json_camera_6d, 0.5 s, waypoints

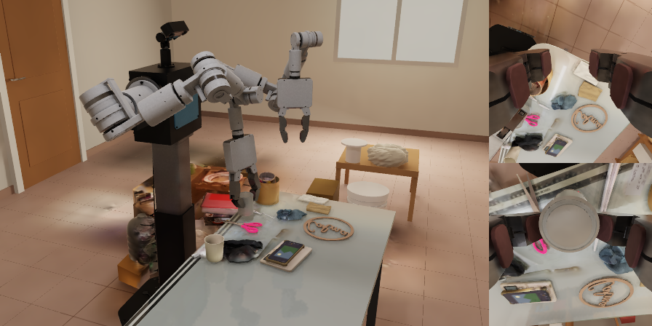R 11 168 1944, 13 96 24, 65 -26 72, 51. L 227 -107 2151, 1 94 34, 100 0 -3, 69. Camera 895, 0 -94 -34
{"right": {"position": [0.011, 0.168, 1.944], "rotation": [-0.753, -0.060, 0.656, 0.645, -0.264, 0.717], "gripper": 0.051}, "left": {"position": [0.227, -0.107, 2.151], "rotation": [0.025, -0.342, 0.939, 1.000, -0.003, -0.027], "gripper": 0.069}}

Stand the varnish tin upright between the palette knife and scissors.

{"right": {"position": [0.013, 0.188, 1.952], "rotation": [-0.750, -0.066, 0.658, 0.650, -0.256, 0.715], "gripper": 0.049}, "left": {"position": [0.227, -0.106, 2.150], "rotation": [0.013, -0.341, 0.940, 1.000, -0.006, -0.016], "gripper": 0.068}}
